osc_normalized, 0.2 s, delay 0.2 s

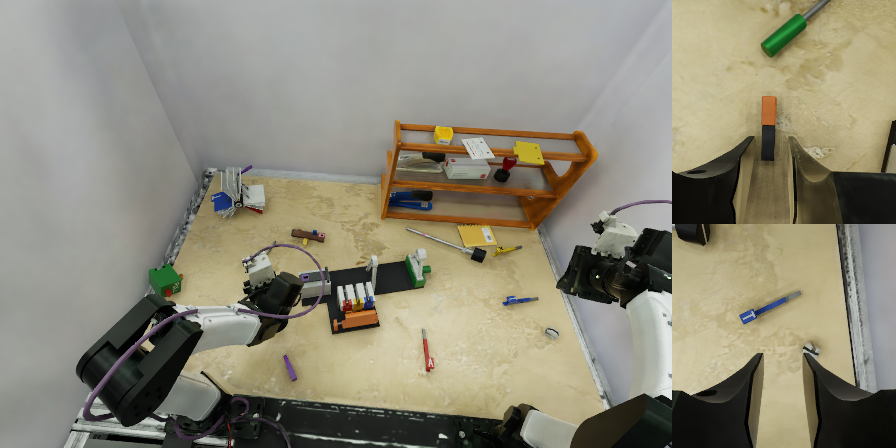R 293 -439 190, 65 -11 -75, -17 -99 0, 31. L 284 260 19, 71 41 -57, 51 -86 0, 26. Camera -83 53 819, 62 4 -79, 8 -100 2

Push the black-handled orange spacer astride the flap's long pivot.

[0.000, 0.000, 0.000, 0.000, 0.000, 0.000, 0.29, -0.015, 0.006, 0.087, 0.017, 0.018, -0.005, 1.00]
